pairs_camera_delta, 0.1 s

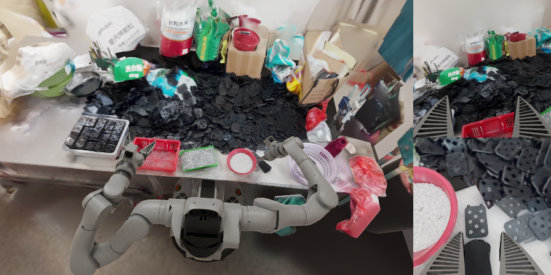R 369 129 1452, -21 26 94, 83 -46 31, 68. L -317 7 1078, 8 -60 80, 95 29 13, 119. Camera 1346, 1 -54 -84

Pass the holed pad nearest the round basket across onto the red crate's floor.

R: position x=+0 y=+1 z=+0 rotation rx=-1.5 ry=-1.1 rz=-5.3 grip=-1
